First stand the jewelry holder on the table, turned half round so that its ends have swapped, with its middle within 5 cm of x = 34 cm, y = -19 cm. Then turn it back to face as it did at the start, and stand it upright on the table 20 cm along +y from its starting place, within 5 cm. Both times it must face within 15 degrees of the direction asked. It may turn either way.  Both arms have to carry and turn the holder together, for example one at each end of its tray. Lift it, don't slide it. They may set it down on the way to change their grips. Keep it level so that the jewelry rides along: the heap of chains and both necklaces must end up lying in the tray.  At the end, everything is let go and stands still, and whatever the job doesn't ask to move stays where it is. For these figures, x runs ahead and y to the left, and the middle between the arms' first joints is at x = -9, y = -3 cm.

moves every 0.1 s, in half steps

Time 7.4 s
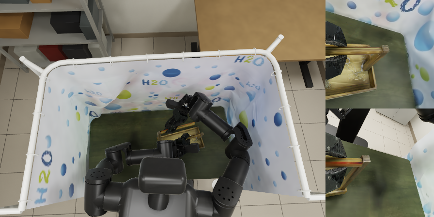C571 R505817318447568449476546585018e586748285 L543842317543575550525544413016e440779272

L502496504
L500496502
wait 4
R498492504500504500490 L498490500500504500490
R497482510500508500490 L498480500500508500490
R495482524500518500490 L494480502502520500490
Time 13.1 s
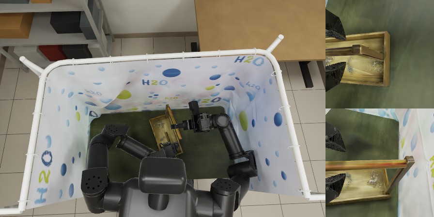C571 R516823328440579510579556525044e594765261 L514847304508595531406517471044e433758296

R506502502e520480509 L493510490502500506500
R512504501 L490508497e496510492
R504500502 L492506498e496508492
L492508498
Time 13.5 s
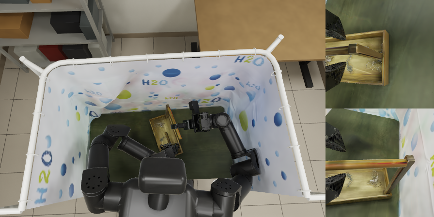C571 R517823328440580510579556525044e596763262 L514848303506595532406516471044e434759295

R504502502 L492506500
L494504498
L496502500
hold
hold
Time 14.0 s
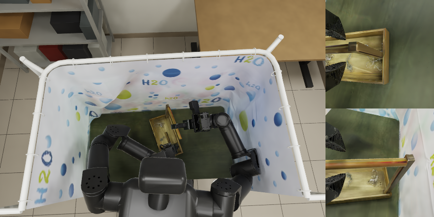C571 R517823329441580510579556525044e596763262 L513848303506595531406515471044e434759295

hold
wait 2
R502500504500496500463 L504500502500496500462
R504500506500492500463 L506498504500490500462
R500498508502494500473 L508498502500494500472
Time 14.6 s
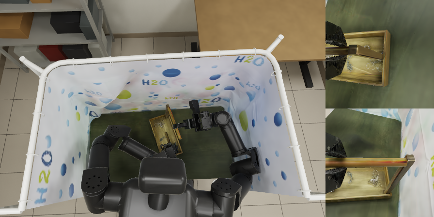C571 R518823329440580508578556527018e596762264 L514848304504595532407515467016e435759295

R500500506502498500490e506490508 L504500498500498500491
R500486502500500500490e514484505 L502486498500500500491
R500472502500500498490 L502472496500502500491
R504462504502506498490 L502462500500506498490e484492505
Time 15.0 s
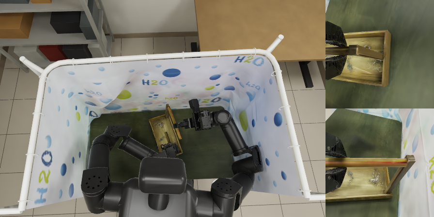C571 R518820329441580508579556527018e598759264 L513845304504595532406515468016e435758296

R506458502502510500490 L502458500500510498490e478490505
R516468497502520502490e538488464 L504466496500520498490
R524476495502528500490e545492444 L502476496500528500490
R529488486500534500490 L502486492500536500490
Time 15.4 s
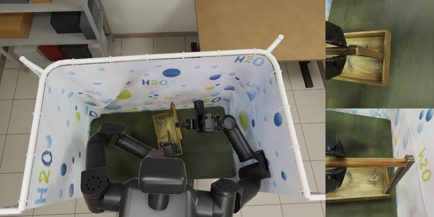C571 R522814328443580518582555514018e604758256 L514839304509594531403515483016e429754298

R531496484500538500490 L498494494500540500490
R529500482500538502490 L498498496498540500490
R529500482500538502490 L496500500498538500490
R527500483500538500490 L496500502500538500490e475466511
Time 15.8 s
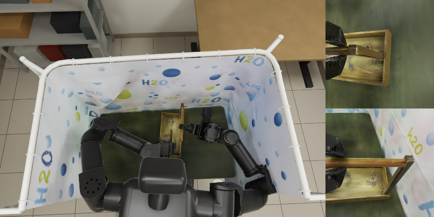C571 R528814326450580533583555491018e610759240 L514839305518594527402516511017e423746302

R525500483500538500490 L496500506500540502490
R525500485500538500490 L499500510500540502490
R525498487500538502490 L499498514500538502490
R523500487500536502490 L499500516500538502490
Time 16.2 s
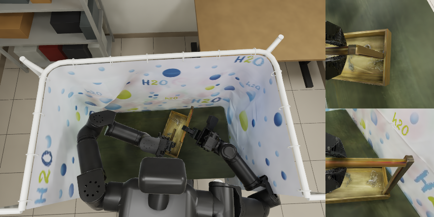C571 R534814324462580546577555468018e610760227 L514839307525595521409516538017e422738305

R523500489498538500490 L501500520500538500490
R521498489498538500490 L501500524500538500490
R520498491500538502490 L501498528500538502490
R520498493502538502490 L504500532502538502490
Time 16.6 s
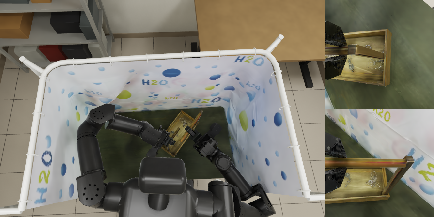C571 R539814323476580555565555448018e604765217 L515839312530594512423517562017e424730308

R518498495500538502490 L506500534502538502490e527476511
R516500495498538502490 L508500534500538502490e531480510
R516498497500538502490e430540466 L512500537500538502490
R516496499502538502490e424540470 L514498539502538502490
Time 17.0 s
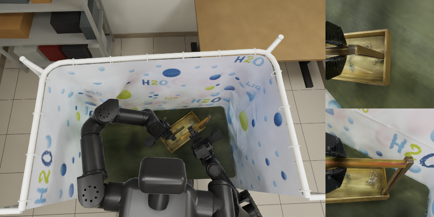C571 R544814322493580559548555432018e592772210 L518839319533594503444517581017e432725310

R512498499500538504490 L514498539502536502490
R510504501500536504490 L514506539502534502490
R510510505500534504490 L516512539502532502490e544508500
R502508502500520504490 L507510524500518502490e524516497
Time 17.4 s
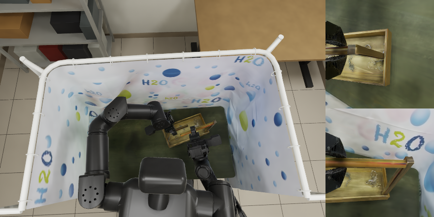C571 R547815323507580560530555422018e579778207 L521840326532595496465515592017e441724311

R498514502500510502490 L507516512500508500490
R500518502500508500490 L507522510500508500490
R500520500500506500490 L504522506500506500490
R498516500 L504518502e504526494
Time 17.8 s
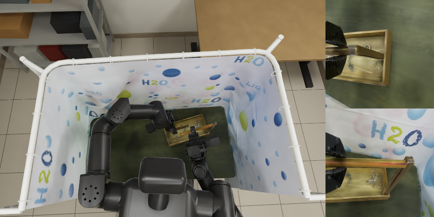C571 R548819323510580559526555421018e575779207 L521844328532595495470515594016e444726311

R498514498 L502516500e498528494
R498514498 L502514496
R498512500 L502514498
R498512500 L502512500
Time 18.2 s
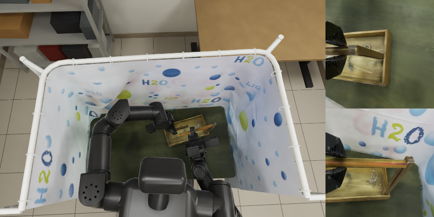C571 R548822323510580559526555421018e575779207 L521847328532595495469515594016e443730310

R498512500 L502512498
R498508498500502502528e508498504 L502508498500502500529e500518496
R500504498498502502528e508498504 L502504494498502500529e498516496
R500500500500500500522 L506500494498498498523
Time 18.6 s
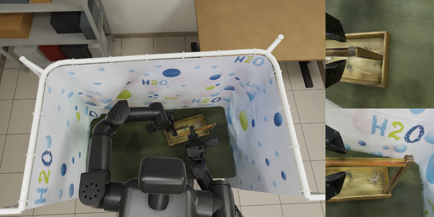C571 R548823323510580559525556421039e576779207 L521848328532595495470515594039e443733309

R498500500500500500508 L502500500500500500509
hold
hold
hold
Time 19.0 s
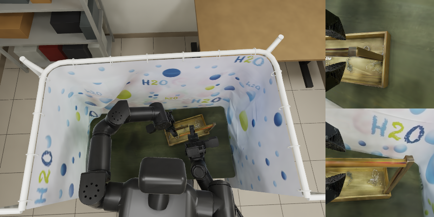C571 R547823323510580559525556421044e576779207 L522848328532595495470515594044e443733309

hold
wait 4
R502500500500502500463 L500500502500502500462
R502502502500502500463 L500500506500502500462
R500500502500502500473 L500500506500502500472
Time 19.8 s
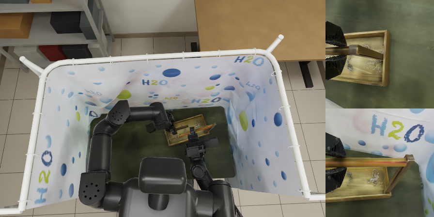C571 R547823323510580559524556420017e575779207 L522848328531595494471515595016e444732309

R500500502500502500490 L500500502500500500491
R500486500500500500490 L500486500500500500491
R502472500500500500490 L500472500500500500491
R500460502502496500490 L500460498500496498490e474494501
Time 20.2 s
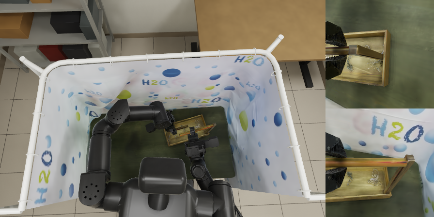C571 R547820323510581558524555420018e576779208 L521845328531595494471515594016e442731309

R498456504502492500490 L498458494500492498490e464498500
R494464500502480498490 L493466480500480498490
R488472499502472498490 L486474471500472498490
R486484495502466498490 L484486461500468498490
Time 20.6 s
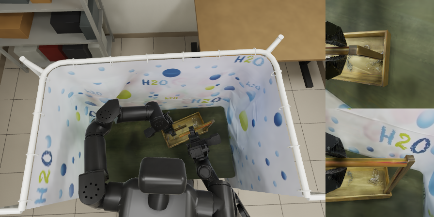C571 R544815322500580559537555425018e584776209 L518839324531595500455514588016e433733309

R484492497502462498490 L484494459500464498490
R484496497502462498490 L486498457498464496490
R484496501502464498490 L488498459498464496490
R482496503502464498490 L490498462500464498490
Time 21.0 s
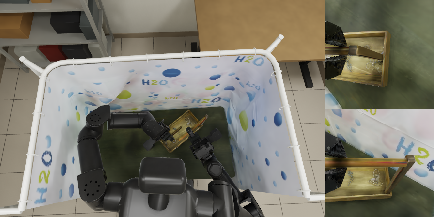C571 R539814321483580557555556438018e597769212 L514839316530595509433514573016e422740304

R480496505502462498490 L490498464500464498490
R480496507502462498490 L492498464498462496490e460548464
R478496509502462498490 L494498466498462496490e466548462
R477496511502462498490 L494498470498462496490
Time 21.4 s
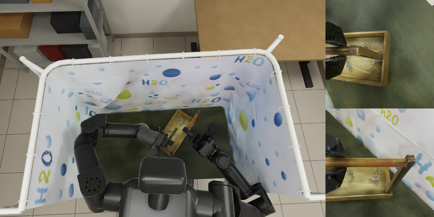C571 R534814322468580551571556456018e606764220 L511839310526595517416514552016e415748297

R477496513502464498490 L495496474500462496490
R475496515502464498490 L497496476500464498490
R473496517502464500490 L497498478498464498490
R471496520502462500490 L497496482500462496490
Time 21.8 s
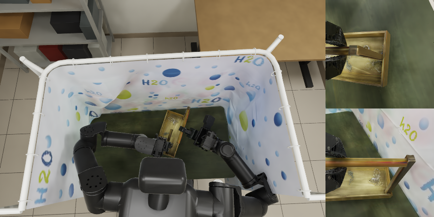C571 R527814323455580540580556478018e609761232 L509839306521595524405514526016e412756291

R469496520502462498490 L497496484500462496490
R467494522502464498490 L499496488500464498490
R465494524502464500490 L500496492500464498490
R463494524502464500490 L500496496500462498490e512542463
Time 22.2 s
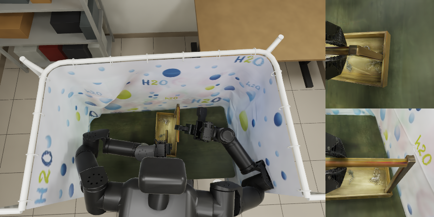C571 R520814326446580526583556500018e606760248 L507839304513595529401514500016e414763285

R461494524502464500490 L500496498500462498490e516540463
R457494524502462500490 L500498500500462496490
R455494524502462500490 L498498504500462496490
R455500524502464500490 L498504508500464498490
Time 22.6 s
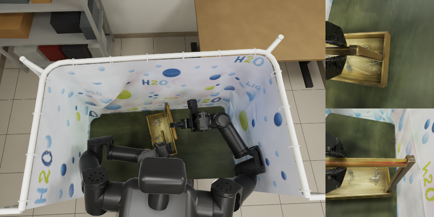C571 R512815329441580510580556523018e598759264 L505840304505595531405514472016e417770279

R457506524502466500490 L499510510500466498490
R467516518502476500490 L498520508502476498490
R477522513502486500490 L502526506502486498490
R488514507 L504518500500494498490
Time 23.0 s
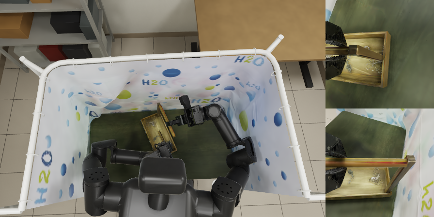C571 R507819331440580502575555535018e590757274 L504844305500595532410515458016e421773276

R494512504e507486510 L504514498
R496516506e510484505 L504518500
R500514504 L506516498
R498510502 L506512498
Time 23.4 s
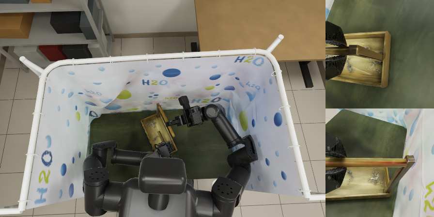C571 R506822331440580502575555536018e591756275 L504847306501595532411515457016e421774275

R498510502 L504512498e504498506
R498506502500500500528 L504508496500502500529
R496500502500500500528 L502502498500502500529
R498500502504502500522e512490499 L502502498496502492523
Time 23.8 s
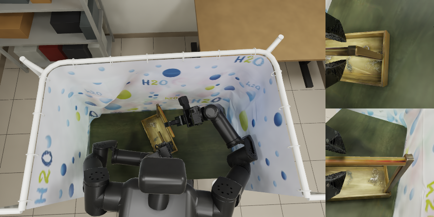C571 R506823332440580502575555536039e591756275 L505848305502595531410516458039e421774275

R498500502506504498509e516492495 L502502500491502486509
R506502500508502494500 L500498504485502481500
R502500502512504493500 L502496504481504475500
R500502500514504493500 L498496508481506473500
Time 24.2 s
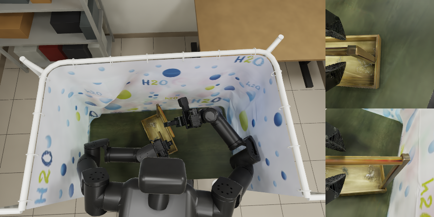C571 R506823333444582510579549537044e594756272 L506849303518597518412524459044e413770275

R500502498512504493500 L499496510482506471500
R500502500514506493500 L497494512483506473500
R500500500514504493500 L495496510481508475500
R500502496514504491500 L497496512483510475500
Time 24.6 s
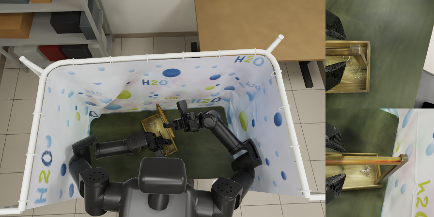C571 R507823333449584520583541539044e596758268 L507848303539592501415536461044e403765275

R500500502516504493500 L495498514483510475500
R498500498516504493500 L495498512483510475500
R502502500516504491500 L493498516483510477500
R498500498518502491500 L495500512481512477500
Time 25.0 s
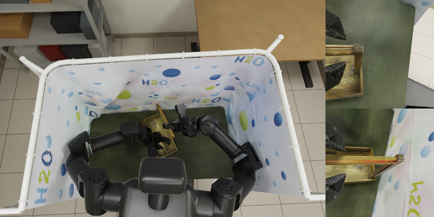C571 R507823335455583532586531540044e597760264 L507848302555582483420547463044e402761278

R500500498520504491500 L497500514481514477500
R498502496520504491500 L497500512481514477500
R498504496519502489500 L497502510481514479500
R498502496523502489500 L494504508481514485500
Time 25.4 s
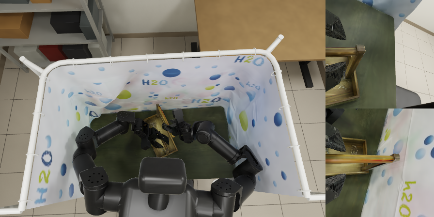C571 R507823336463580547589517542044e598762260 L507847302565567464424555465044e411762285

R498500498525502489500 L496502508483512489500
R495504490512500493500 L499504510492506494500
R495502490 L499506510
hold
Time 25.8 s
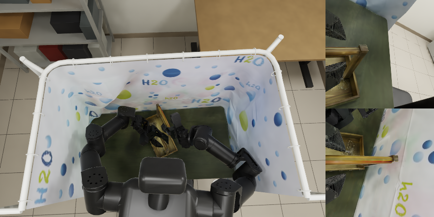C571 R507823335466577554590510542044e598764257 L507847303566562458425556465044e420762289

hold
hold
hold
R496498498500500500462 L500500500500500500462
R492498496500500500462 L498500498500500500462
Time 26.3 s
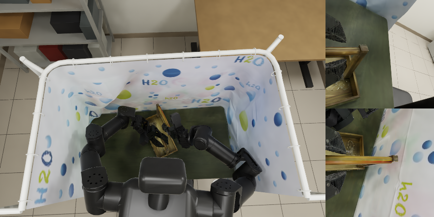C571 R507823335467577554590510542026e598764257 L507847303566562458425556465025e420762289

R492498496500500500472 L498500498500500500472
R496500498500500500490 L496500500500500500491
R498486498500500500490 L498486500500500500491
R498472498500500500490 L498472500500500500491
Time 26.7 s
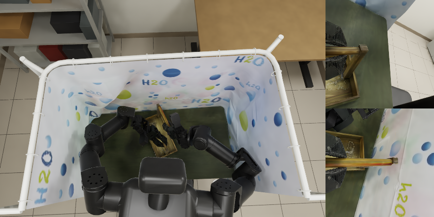C571 R506821334467578553590510542018e597764258 L507846303566562457425555465016e418762288

R494462502500494502490 L502462504500494500490
R492458506502490502490 L504458506500490500490
R484464507502480500490 L506464508500482498490
R476472505502472500490 L510472509502472498490
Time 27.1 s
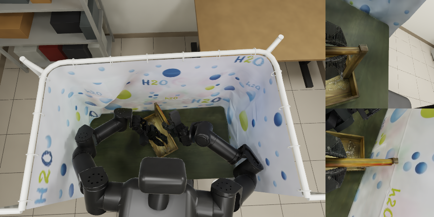C571 R504815335461577550585510551018e598761262 L507839304569563465428555457016e408760285

R472486505500468500490 L510482509500466498490
R468494506500464500490 L510490509500464498490
R468496506500464500490 L509492514500464498490
R468496504500464500490 L509492514500464498490
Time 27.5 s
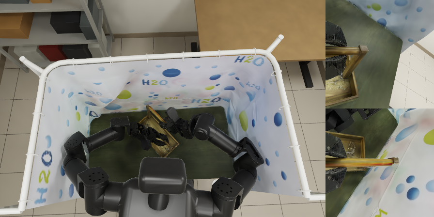C571 R498814336449577538569510571018e597756269 L509838307576563484442555440016e397760276

R468496504502464500490 L507494516500464498490
R468496502502464500490 L505494516500464498490
R468498500500464500490 L503492518500464498490
R468498500500464500490 L503492518500464498490
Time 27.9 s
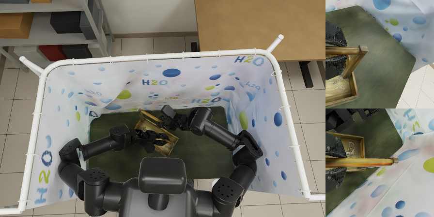C571 R492814335442577525551510586018e595751276 L510838310578563502458555428016e392760269

R468498498500464498490 L501494520500464498490e490514458
R468498498502464498490 L501494520500464498490e494518458
R468498496502464500490e476482531 L497494520500464500490
R470498494500464500490e473484529 L497494520500464500490
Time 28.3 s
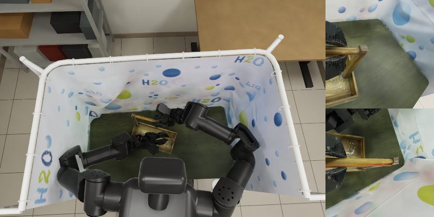C571 R485813334437577507523510597018e590745284 L509838315573563526481555419016e391764261

R470500492500464500490 L495494520500464498490
R470500492500464498490 L495494520500464498490
R472500491502464498490 L493494520500464498490
R471498489502464500490 L491494522500464498490
